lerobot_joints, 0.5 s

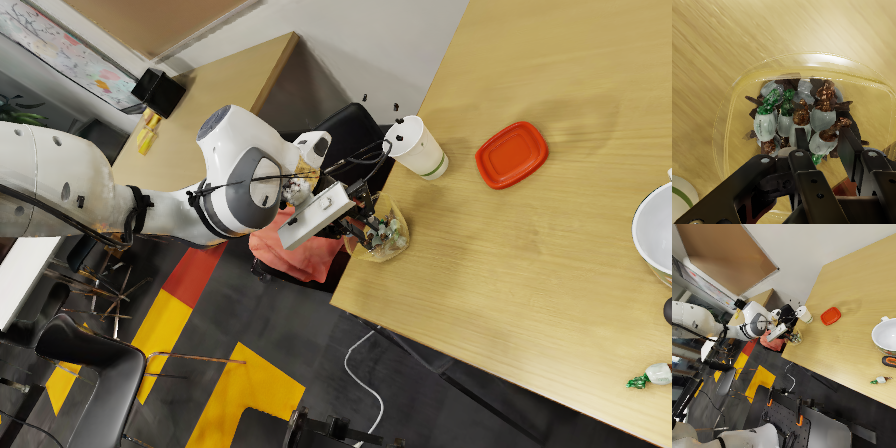R joints 0 28 4 -126 -6 155 -25, 548 46 61, 0 0 -100, -53 85 0, 28. Camera 229 -514 604, 37 71 -60, 26 -70 -67
{"j1.pos": -0.2, "j2.pos": 27.9, "j3.pos": 4.2, "j4.pos": -126.3, "j5.pos": -5.8, "j6.pos": 155.1, "j7.pos": -24.7, "grip.pos": 32}

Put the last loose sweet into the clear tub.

{"j1.pos": -1.8, "j2.pos": 18.3, "j3.pos": 3.7, "j4.pos": -130.9, "j5.pos": -3.7, "j6.pos": 150.1, "j7.pos": -22.9, "grip.pos": 32}
